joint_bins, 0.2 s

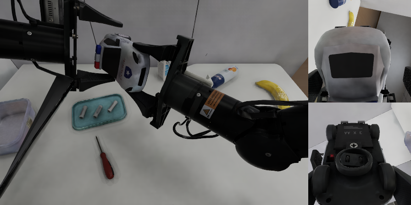R joints 52 87 -25 2 -59 108, 251 9 275, 62 78 2, -29 26 -92, 80. L joints -11 80 -47 -87 54 13, 292 62 287, 29 -90 -33, 30 -24 92, 99. Camera 3 -15 465, 66 -2 -75, -2 -100 1

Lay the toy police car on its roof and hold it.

128 129 128 128 127 128 98 164 113 128 151 163 121 255
